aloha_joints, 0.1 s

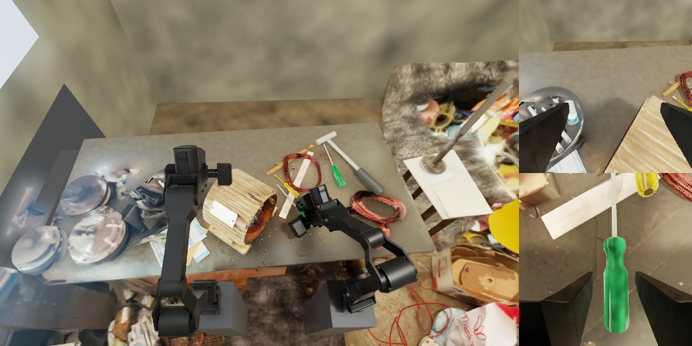R joints 18 88 38 -14 -7 -14, 296 -108 18, 38 25 -89, 56 -83 0, 39. L joints 1 69 74 -45 0 1, 349 231 290, 77 0 -64, -1 -100 -1, 86. Camera -119 45 990, 54 2 -84, -1 -100 -3
[0.009, 1.212, 1.298, -0.787, 0.007, 0.020, 1.00, 0.321, 1.531, 0.665, -0.250, -0.126, -0.244, 0.46]

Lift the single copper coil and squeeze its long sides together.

[0.009, 1.212, 1.298, -0.787, 0.007, 0.020, 1.00, 0.318, 1.476, 0.720, -0.358, -0.127, -0.243, 0.45]
